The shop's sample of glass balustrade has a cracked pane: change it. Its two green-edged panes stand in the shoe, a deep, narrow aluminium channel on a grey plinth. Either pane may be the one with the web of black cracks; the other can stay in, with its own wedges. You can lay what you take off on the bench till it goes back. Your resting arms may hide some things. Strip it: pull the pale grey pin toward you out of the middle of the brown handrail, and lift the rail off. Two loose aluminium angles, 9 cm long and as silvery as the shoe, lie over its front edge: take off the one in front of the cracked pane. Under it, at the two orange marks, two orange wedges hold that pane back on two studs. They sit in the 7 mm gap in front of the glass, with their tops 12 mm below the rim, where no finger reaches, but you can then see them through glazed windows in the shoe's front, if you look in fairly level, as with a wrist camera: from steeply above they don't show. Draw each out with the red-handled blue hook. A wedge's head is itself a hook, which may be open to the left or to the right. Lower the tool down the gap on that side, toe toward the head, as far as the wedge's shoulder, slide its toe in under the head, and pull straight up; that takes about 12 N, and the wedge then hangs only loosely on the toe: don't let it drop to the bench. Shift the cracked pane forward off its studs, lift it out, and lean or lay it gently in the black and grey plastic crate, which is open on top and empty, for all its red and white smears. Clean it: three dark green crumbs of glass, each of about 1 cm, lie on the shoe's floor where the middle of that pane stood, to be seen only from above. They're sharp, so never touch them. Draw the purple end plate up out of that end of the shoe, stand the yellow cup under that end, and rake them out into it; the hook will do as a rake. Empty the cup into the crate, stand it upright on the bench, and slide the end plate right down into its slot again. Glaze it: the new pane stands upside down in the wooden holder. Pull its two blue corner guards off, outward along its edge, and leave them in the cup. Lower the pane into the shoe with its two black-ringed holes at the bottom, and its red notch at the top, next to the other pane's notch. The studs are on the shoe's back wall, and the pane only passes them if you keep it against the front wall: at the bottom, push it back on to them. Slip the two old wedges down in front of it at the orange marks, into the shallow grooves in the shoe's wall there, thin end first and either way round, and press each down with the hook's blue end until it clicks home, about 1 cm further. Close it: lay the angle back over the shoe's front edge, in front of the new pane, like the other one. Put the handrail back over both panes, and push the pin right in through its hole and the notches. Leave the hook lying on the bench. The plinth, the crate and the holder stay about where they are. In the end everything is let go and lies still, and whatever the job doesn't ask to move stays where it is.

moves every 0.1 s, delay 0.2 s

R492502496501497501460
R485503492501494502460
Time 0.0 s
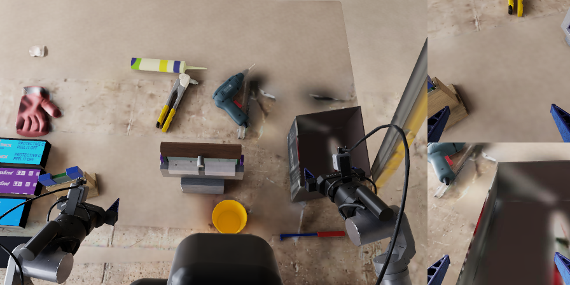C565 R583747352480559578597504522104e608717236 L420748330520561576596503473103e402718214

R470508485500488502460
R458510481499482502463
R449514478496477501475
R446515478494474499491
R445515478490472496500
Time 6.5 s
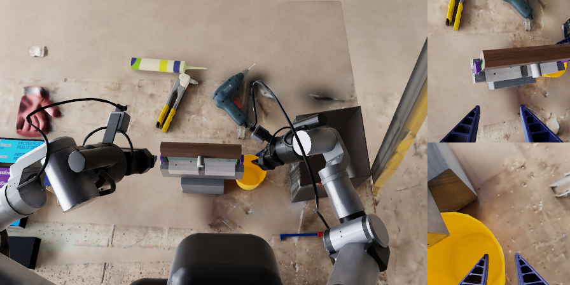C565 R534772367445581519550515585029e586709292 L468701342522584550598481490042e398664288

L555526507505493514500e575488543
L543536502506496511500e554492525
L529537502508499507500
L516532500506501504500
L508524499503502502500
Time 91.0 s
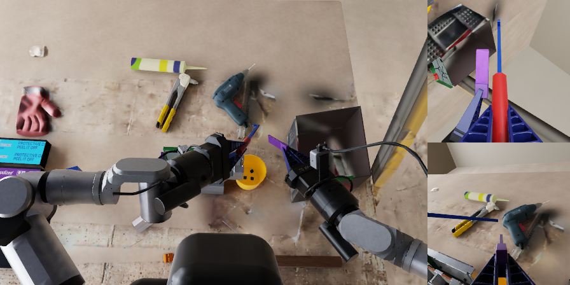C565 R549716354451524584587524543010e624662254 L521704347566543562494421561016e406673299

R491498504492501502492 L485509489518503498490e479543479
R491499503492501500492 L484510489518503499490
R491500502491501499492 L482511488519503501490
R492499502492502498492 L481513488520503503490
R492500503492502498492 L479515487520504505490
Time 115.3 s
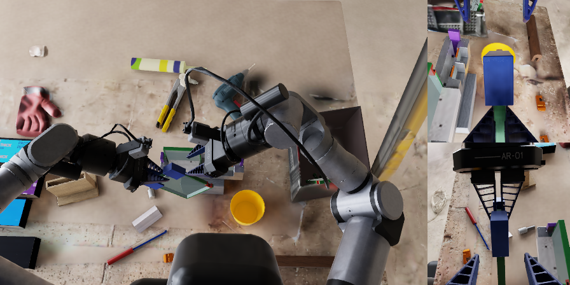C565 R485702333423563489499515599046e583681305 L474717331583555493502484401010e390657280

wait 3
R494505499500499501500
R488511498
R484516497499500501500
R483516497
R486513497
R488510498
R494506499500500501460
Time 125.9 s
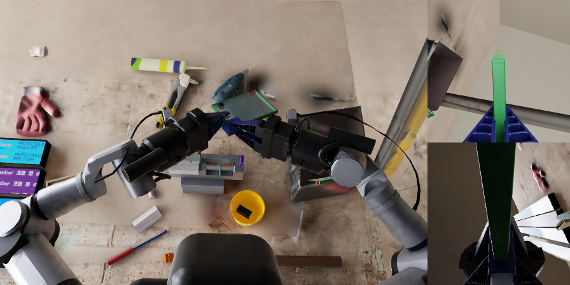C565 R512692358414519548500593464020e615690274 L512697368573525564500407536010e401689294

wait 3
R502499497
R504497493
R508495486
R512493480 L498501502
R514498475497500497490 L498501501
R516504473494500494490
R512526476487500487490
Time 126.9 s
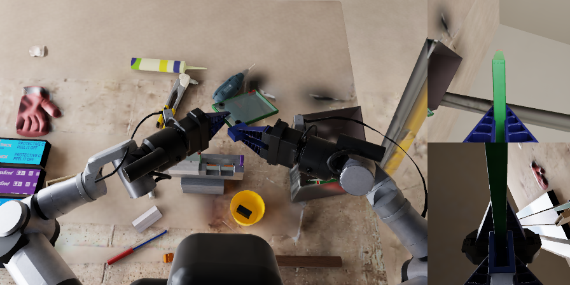C565 R518691349415523548503592461020e619684268 L512696368573524564500407536010e401689294

R509547480481500481490
R508557481480500478490
R507560483479500477490
R507561483478500477490
R507560484478500478490
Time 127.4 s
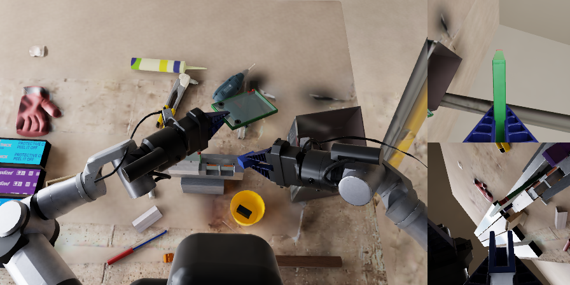C565 R524719338433567532532565431020e618673272 L512696368573524564500407536010e401688294

R508560483477500477490
R508559482477500477490
R507554484480500479490
R507550485481501481490e465524533
R502543489487501487490e471525522
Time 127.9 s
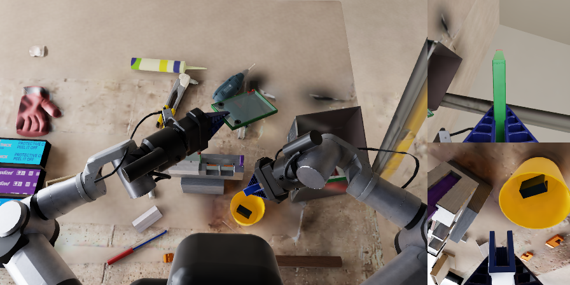C565 R529748329465594501549519415020e607679287 L512697368573525564500407536010e401688294

R496539493492500492490
R495537494496500496490
R492536495
R494529496
R494521496
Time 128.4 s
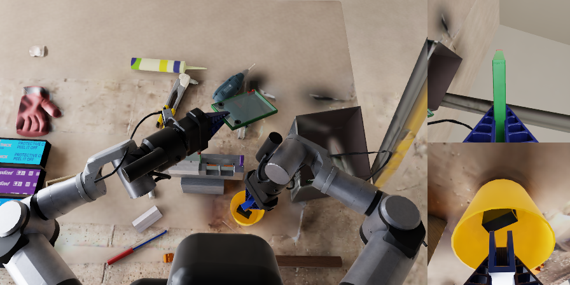C565 R528769325479597489550501413020e596689296 L512697368573525564500407536010e401688294

R497510499500500500514
R498503499500500500513
R499500501500500500510
hold
hold
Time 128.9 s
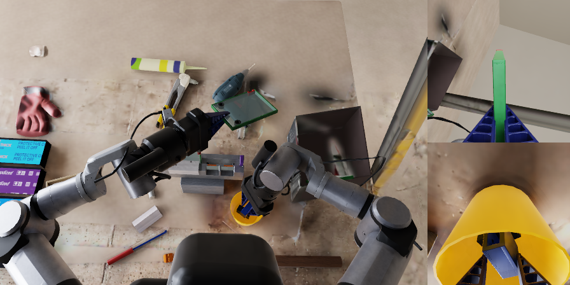C565 R527774324479597489549500413031e595692295 L512697368573525564500407536010e401689293

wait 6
R502489501 L497502495498498497490
R505478503 L494504490496496493490
R509459507501501502505 L488509479494493486490
R512446508501501503505 L483511470493491481490
R517439509504501509500 L483516462492494477490
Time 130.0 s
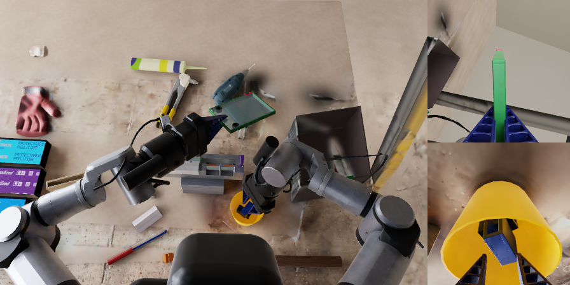C565 R528765324478597487549500413034e598688294 L509698364571519567487409539010e400699285

R520439507506501515500 L485516459494496473490
R523441506512498517500 L489519458497500474490e511554420
R520441505517495519500e537483453 L493521458500503476490
R516444502522490517500e531483452 L499521461503507481490
R513447502526488514500 L505525460506510486490
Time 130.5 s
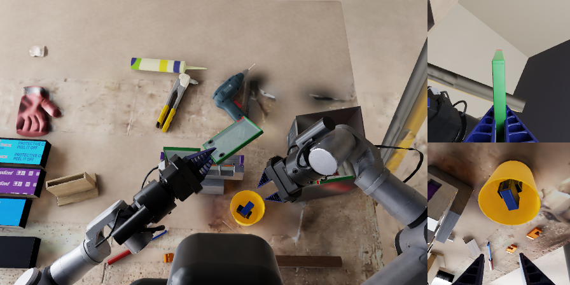C565 R538733328453588501550527417036e613674280 L504705342572489569448426543010e401724257

R507449501526487512500 L508523465508510492490
R503451501525486510500 L511522469508510496490
R495458501518488508500 L509514480507508498490
R489463501512490507500 L506509488505506500490
R487475501505494505500 L503503495503503500490
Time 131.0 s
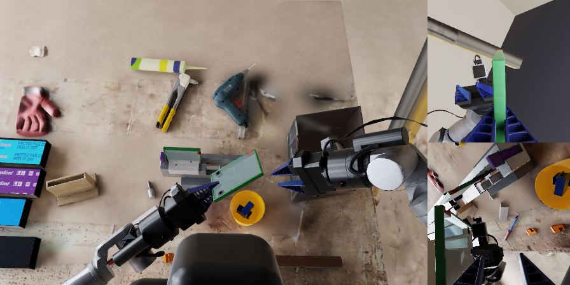C565 R540706329431570521555569453036e622666263 L508715325580469552445428543010e402727247

R487486502499497503500
R492495501e497509510
R498498501
hold
hold
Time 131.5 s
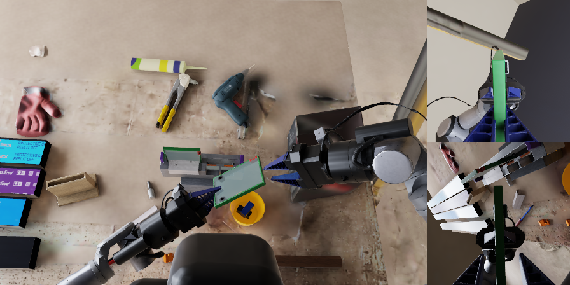C565 R534699329426565518554573459036e621669267 L508716324581468549446427542010e402726249

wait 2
R495507502
R488512504501501500500
R483513503
R484513503
R486511503
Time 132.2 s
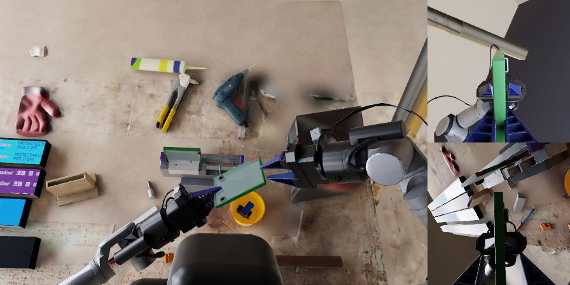C565 R531703330426565519554573458036e620671268 L509716324581468549446427542010e402727249

R488509502
R493504501500499500464
R497501499500499500464
R499500500500500500480
R500500500500500500491
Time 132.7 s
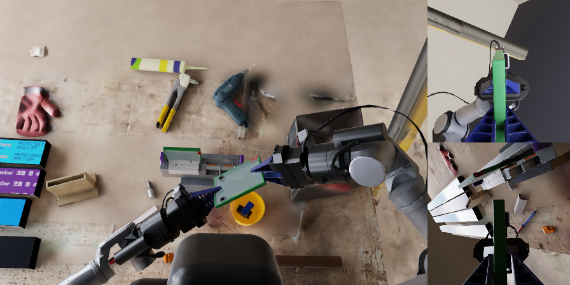C565 R526706331426565518554573459010e619674271 L509716324581468549446427542010e402727249

R500500500500500500491
R499500500500500500491
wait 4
L500500500500500500526
L500500500500500500526
L500501500500500501520
L500502501
L500503501
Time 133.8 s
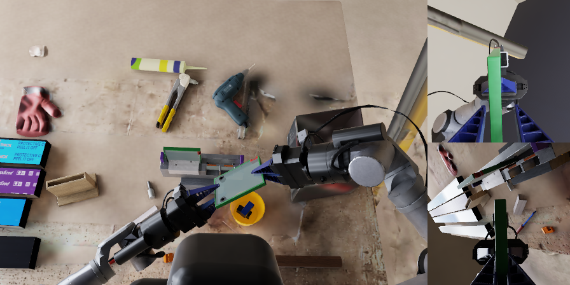C565 R526707331426565518554573459010e619674271 L509715324581468548446427542035e402726248

L499503501
L499503501
L490507495
L481510490
R496504503504498498491 L473517488499502510500
R492508505508496494491 L468520488499505520500
R482513510514491489491 L469520493500507528500
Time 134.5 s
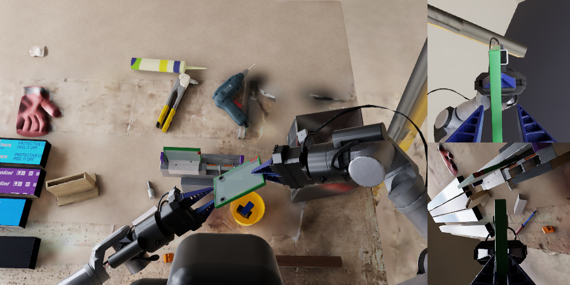C565 R525707332428566520557573463010e617674275 L500719320585476546454423544035e394714249

R473516515519488487491 L472519496501509532500
R470514514522484486491 L473518497504509533500
R472511514523481485491 L473520497505508533500
R477507512522479486491 L471521497507508533500
R481505511522478486491 L470521497510509533500
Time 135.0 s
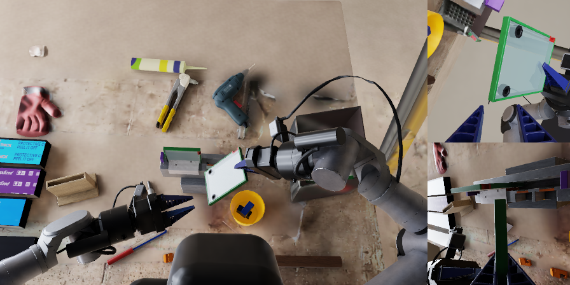C565 R512714339438573528577563509010e609676286 L485730317590528533511411543035e380681255

R487503512521477487491 L471520496512508529500
R489501510519476488491 L472518496514507526500
R493501510518476489491 L473518495514507523500
R494501508517474489491 L474516495515507520500
R497501508515473489491 L473517493516507518500
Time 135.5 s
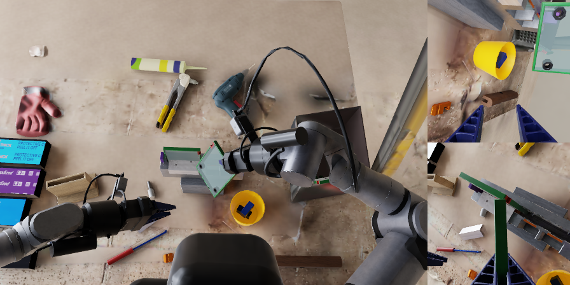C565 R505715343440575529572536559010e600677295 L472739315574560531557420521035e380659258

R498500508513472490491e484503512 L474517490517508516500
R501500508511472490491e482502512 L471520487518509515500
R502499507509471491491 L469522485520510514500
R503500509507474492491 L468523483520510512500
R505503509505477492491 L469522482519510510500
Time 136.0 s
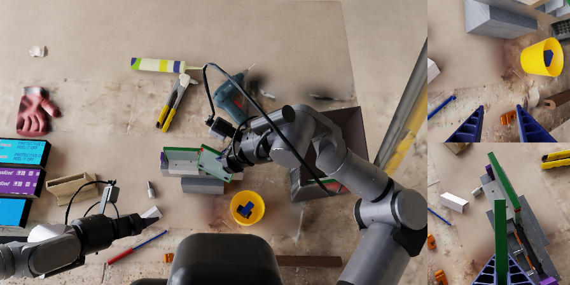C565 R504715346442580514531506595010e592677301 L457749310560568543579441483035e381652253

R505505508502484493491 L466524480521512507500
R503505508501490496491 L462526477521513506500
R503504505501495498491 L458531472522515505500
R503502502 L455534470524517504500
R502501501 L456535470521517502500
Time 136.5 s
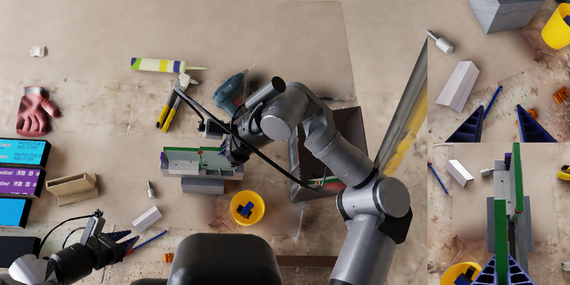C565 R505716349447584503504499600010e584675305 L441760300565554554575467442035e380658251

R502501501 L458534472518517501500
R502501501 L465531478516515501500
R502501501 L471530482514513501500
R503502501 L483523490509510500500
R502501501 L492518496505506501500
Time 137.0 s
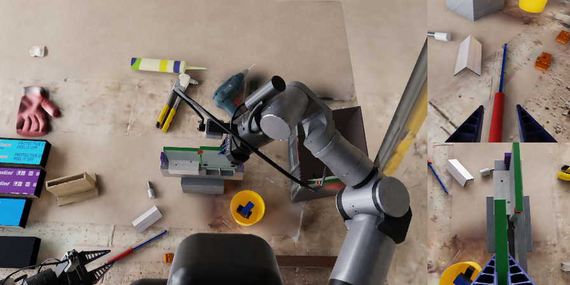C565 R505716349447585503504499600010e584675305 L424776287581535547552494415035e378681250

L497507499503503501500
R502501501 L498502498
L498499499
hold
hold
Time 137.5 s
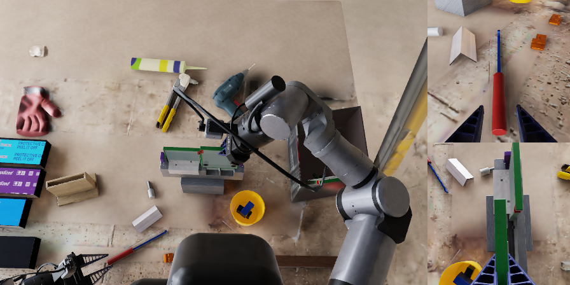C565 R505717349447585503504499600010e583675305 L423779286583534545549497413035e379689250

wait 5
R501502507499501500506
R502504515
R500507513
R499510508
R498513503
R499515500
R498517498
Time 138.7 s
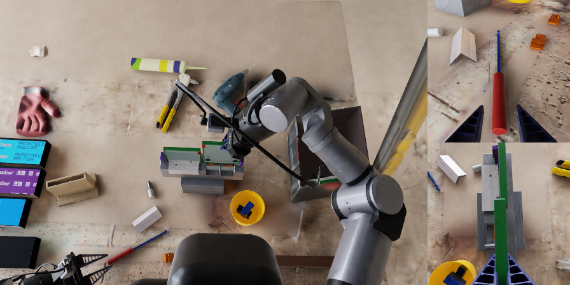C565 R506722355447585503505500600010e582677306 L423780286583534545549497413035e379689250

R497518497
R498518497
R499517498
R499515498
R498515498
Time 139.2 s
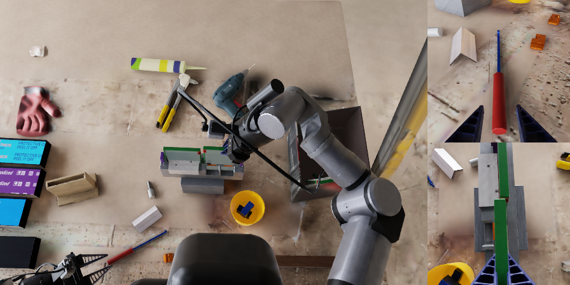C565 R506730354447585503505500600010e583681305 L422780286583534545549497413035e379689250

R498512499
R498510499
R498505499
R498502499
R498501499
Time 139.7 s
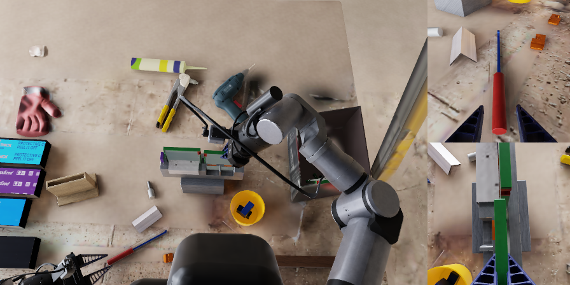C565 R506735354447585503505500600010e583683304 L422780286583534545549497413035e379689250

R498501499
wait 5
R501500502501500500490
R502499506
R501499506
R500499506
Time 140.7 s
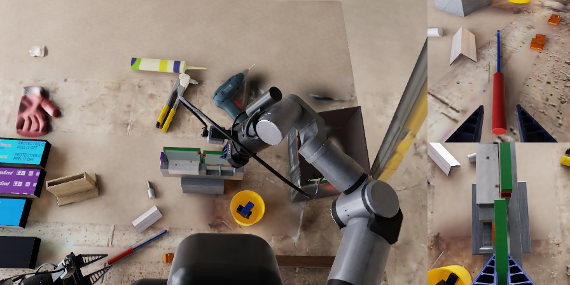C565 R506735354447585503504499600010e583684304 L422780286583534545549497413035e379689250

R499499506
R497499505502501500491
R498499505
R500499502
R502499502502501499491
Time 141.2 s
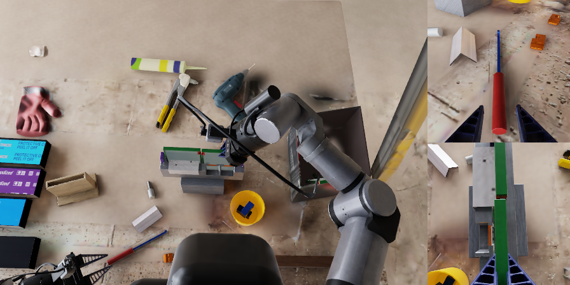C565 R505735355447585504504498600010e582684305 L422780286583534545549497413035e379689250

R504499502
R504499503
R503499503
R503499503
R503499503
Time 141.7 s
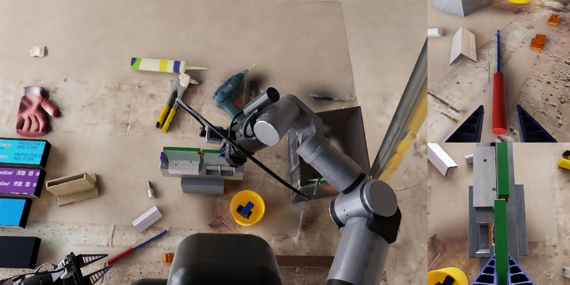C565 R505735355447585505505497600010e583683305 L422780286583534545549497413035e379689250

R503499503
R503499503
R503499503
R503499503
R503500503
R503500503
R502500503
R502500503
R502500502
R502500502
R502499503
R502499503
R502500503
R502500503501501500523
R502500503501501500523
R500500498500500500516
R498500496
R498500496
R498500496
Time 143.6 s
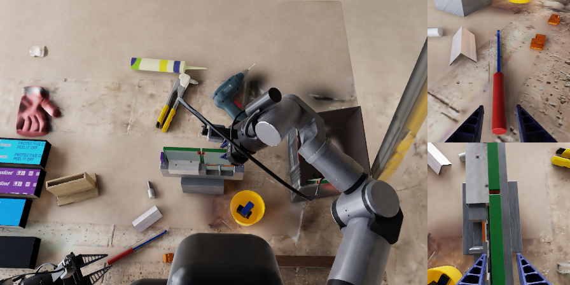C565 R506735357448585508506495600032e584683304 L422780286583534545549497413035e379689250

R497500496
R503490496
R509481496
R510474481499497503507
R508474464499496505507
R501497449500496503500
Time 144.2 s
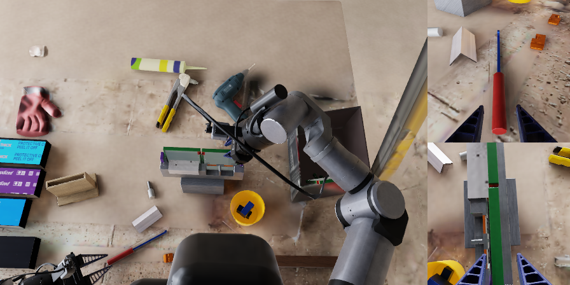C565 R511727352446584507505496600036e590682301 L422780286583534545549497413035e379689250

R492518439502496502500
R490532435502496502500
R492535437501497502500
R493539439500498502500e518528472
R494541441499498503500e515531470
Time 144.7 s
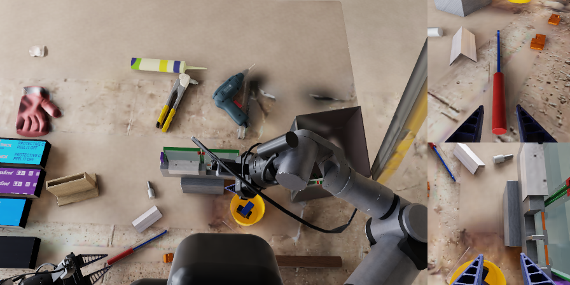C565 R509736328442581509504492600038e603687290 L422780286583534545549497413035e379689250

R493543442498497505500
R494545444497498506500
R494548446495498507500
R493549448495498509500
R493546457494498509500
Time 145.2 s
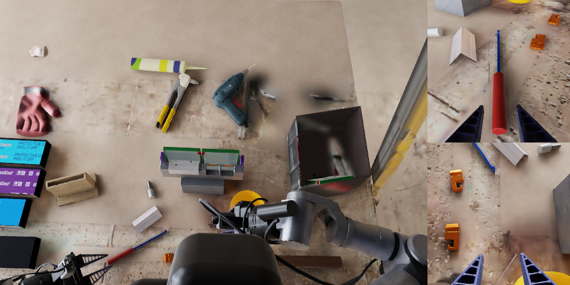C565 R507759303435576508502492600038e610701273 L422780286583534545549497413035e379689250

R494543465493498508500
R495531480495500506500
R496522487496500504500
R495509494498500502500
R497503495
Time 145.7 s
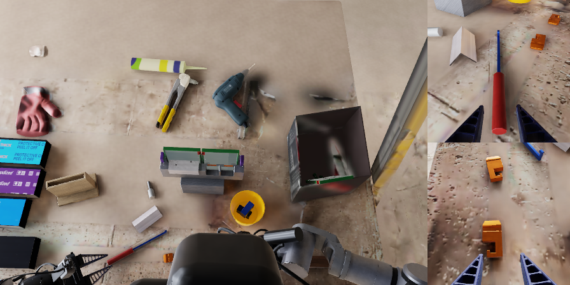C565 R505778290426567502500497600038e612708260 L422780286583534545549497413035e379689250

R497498496
R497498496
R497498497
R497498497
R497498497
R497499497
R497498497
R497498497
R497498497
R497498497
R497498497
R498499498
R499499498
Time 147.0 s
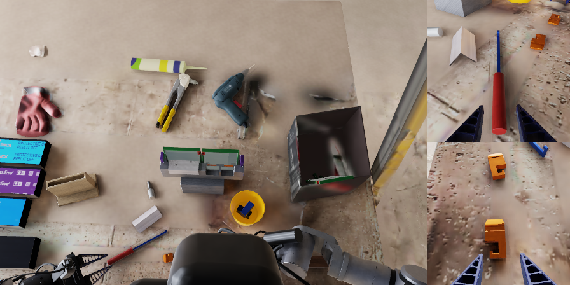C565 R505779289426568501500499600038e612710259 L422780286583534545549497413035e379689250

hold
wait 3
R498511500
R496521499500499500500
R497524498
R497522499
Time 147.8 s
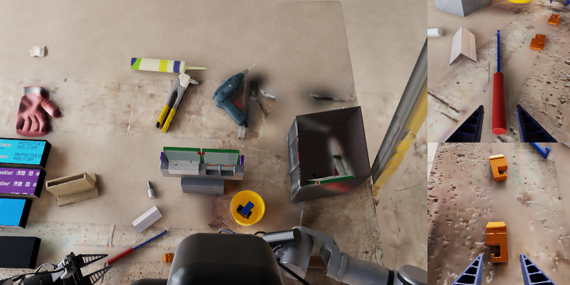C565 R503783288426567501500499600038e610711259 L422780286583534545549497413035e379689250

R498513500499500500462
R500504500500500500462
R500500500500500500478
R500500500500500500482
R500500500500500500482
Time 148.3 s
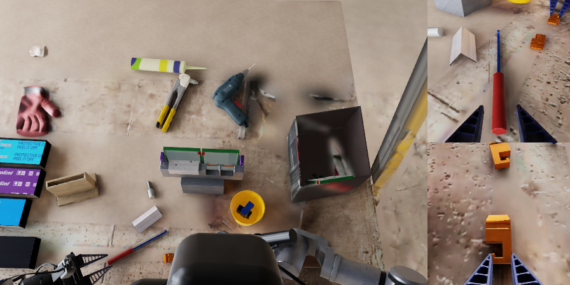C565 R503788288426567500499499600020e608714260 L422780286583534545549497413035e379689250

R500500500500500500482
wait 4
R500489500
R500478500500499499490
R503471507505493489490
R506469512509487480490
R504464520512484477490
R506466523513484474490
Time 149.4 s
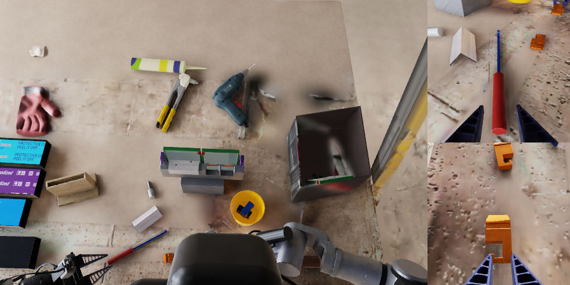C565 R505778289438579497490496599020e604710269 L422780286583534545549497413035e379689250

R506466528514485473490
R506466529514485473490
R507467534516485473490
R508468537517485473490
R508467540518486474490e449449534
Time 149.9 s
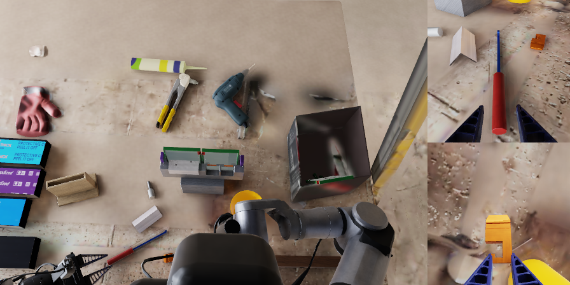C565 R510759305489599512455484588020e579697299 L422780286583534545549497413035e379689250

R508466543520486475490e453442525
R508466547522486476490
R506468547522484477490
R503470548521481480490
R502472547520479482490
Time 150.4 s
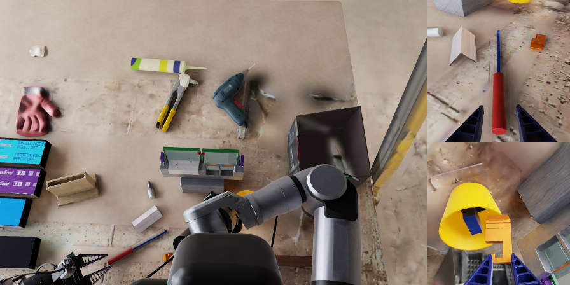C565 R513743329520584550425480563020e559674310 L422780286583534545549497413035e379689250

R500480541516475485490e496462497
R498486535511472485490e504459495
R500490529507474486490
R499499521502476488490
R500504515500484492490
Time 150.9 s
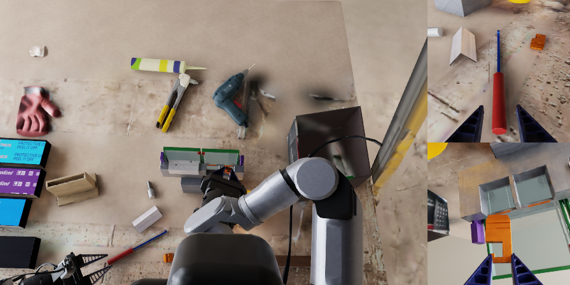C565 R512734347510566574403492521020e556659310 L422780286583534545549497413035e379689250

R502506511499491495490
R501504506499496498490
R502500504
hold
hold
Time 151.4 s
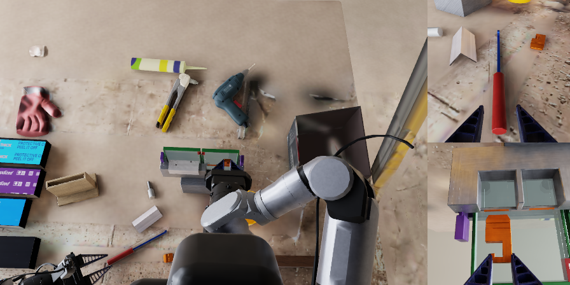C565 R511737351503567574400500504020e562656309 L422780286583534545549497413035e379689250

hold
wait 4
R501502502500500499508
R501504504
R500507503499500499500
R499509500
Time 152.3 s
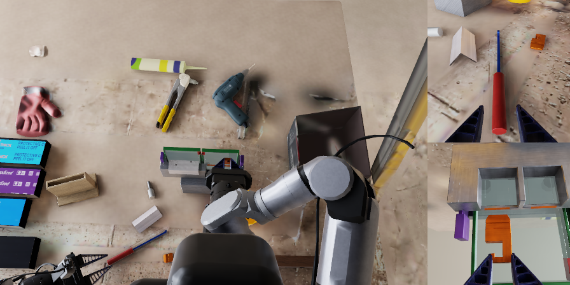C565 R512737353504566575400500505020e562656309 L422780286583534545549497413035e379689250

R500508500495500500500
R500507500493500500500
R500502501496500501500
hold
hold
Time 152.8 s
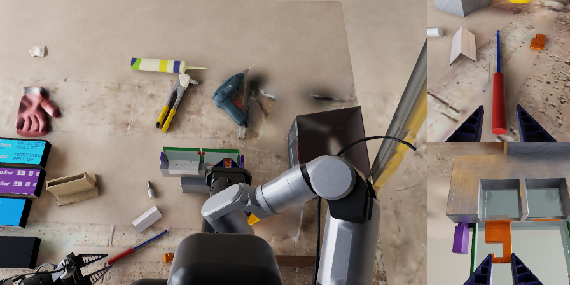C565 R512740353504571570400501504020e563656309 L422780286583534545549497413035e379689250

hold
hold
R500504499498500500490
R500507500496500500490
R500511500497500500490
R500513500
